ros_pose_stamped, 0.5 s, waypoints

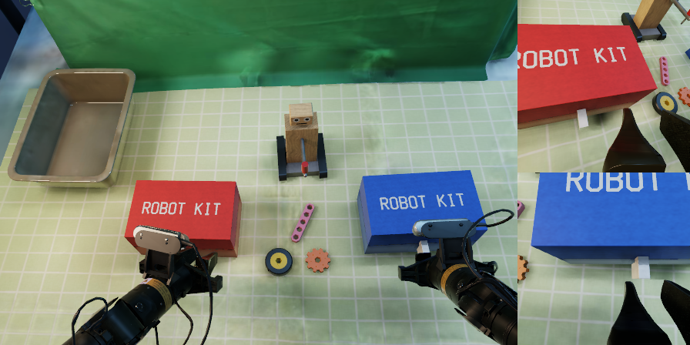R 256 -220 76, 53 4 -85, 7 -100 -1, 34. L 238 178 124, 67 -31 -67, -26 -95 18, 34. Camera -2 5 851, 49 10 -87, 5 -100 -8
right_pose: {position: {x: 0.2564, y: -0.2199, z: 0.0761}, orientation: {x: -0.960, y: -0.034, z: -0.276, w: 0.013}}
right_gripper: {position: 0.0339}
left_pose: {position: {x: 0.2385, y: 0.1779, z: 0.1240}, orientation: {x: 0.911, y: -0.085, z: 0.381, w: 0.134}}
left_gripper: {position: 0.0336}

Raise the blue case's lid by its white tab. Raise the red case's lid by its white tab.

right_pose: {position: {x: 0.2564, y: -0.2201, z: 0.0761}, orientation: {x: -0.960, y: -0.035, z: -0.277, w: 0.013}}
right_gripper: {position: 0.0340}
left_pose: {position: {x: 0.2390, y: 0.2324, z: 0.0765}, orientation: {x: 0.961, y: -0.007, z: 0.277, w: 0.003}}
left_gripper: {position: 0.0339}
